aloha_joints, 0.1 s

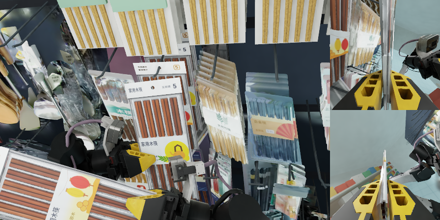R joints 63 30 37 22 -28 59, 29 1 1247, -7 90 43, 68 36 -64, 9. L joints -15 50 43 19 69 -33, 183 21 1177, 10 -99 7, -93 -7 36, 9. Camera -248 -204 1743, 69 26 -67, 19 -96 -18
[-0.258, 0.868, 0.745, 0.329, 1.204, -0.568, 0.10, 1.105, 0.519, 0.641, 0.378, -0.481, 1.036, 0.09]

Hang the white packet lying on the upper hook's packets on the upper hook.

[-0.244, 0.885, 0.759, 0.338, 1.233, -0.584, 0.01, 1.106, 0.518, 0.641, 0.376, -0.474, 1.036, 0.00]
